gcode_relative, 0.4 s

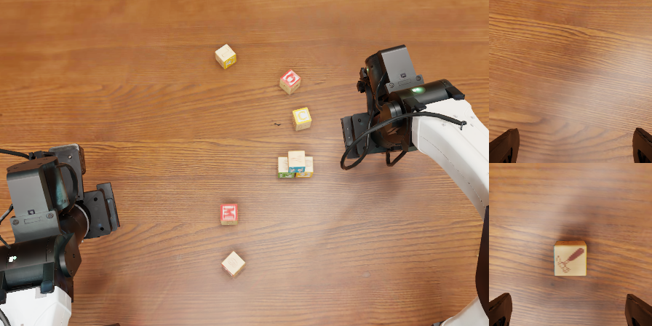R 358 -171 82, 25 3 -97, 13 -99 0, 72. L 236 292 153, 55 9 -83, 17 -99 0, 72. Camera 12 33 907, 35 2 -94, -1 -100 -2

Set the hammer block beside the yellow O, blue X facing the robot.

T1 G91 G1 X8.4 Y0.6 Z-23.6 A0.0 B0.2 C0.0 S72.1
T2 G91 G1 X0.0 Y0.0 Z0.0 A0.0 B0.0 C0.0 S72.4
